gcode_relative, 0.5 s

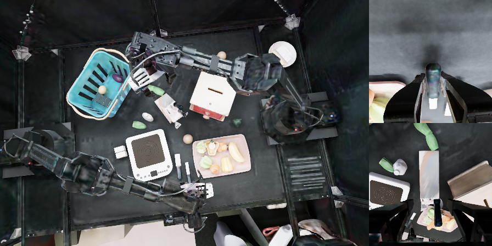R 126 1 192, -22 -14 -96, 48 -88 1, 55. L -204 -55 24, 16 -1 -99, -3 100 -2, 13. Camera -117 -45 898, 17 -2 -98, -12 -99 0

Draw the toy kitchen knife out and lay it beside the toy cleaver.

T1 G91 G1 X0.0 Y0.0 Z0.0 A0.0 B0.0 C0.0 S55.2
T2 G91 G1 X0.5 Y-0.1 Z-0.7 A0.1 B0.1 C-0.2 S0.0
